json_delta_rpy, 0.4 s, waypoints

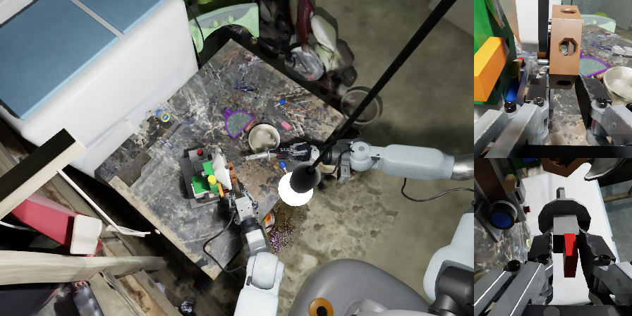R 563 -331 173, 87 50 0, 11 -19 97, 20. L 623 -182 178, 74 -61 -27, -63 -78 2, 22. Camera 483 17 1099, 17 -28 -94, -85 -53 0

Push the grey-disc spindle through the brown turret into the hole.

{"right": {"position": {"x": 6.7, "y": 41.8, "z": 16.0}, "rotation": {"roll": -8.7, "pitch": -5.0, "yaw": 4.5}, "grip": 0.00}, "left": {"position": {"x": 0.0, "y": 0.0, "z": -0.1}, "rotation": {"roll": -0.1, "pitch": 0.0, "yaw": 0.0}, "grip": 0.00}}
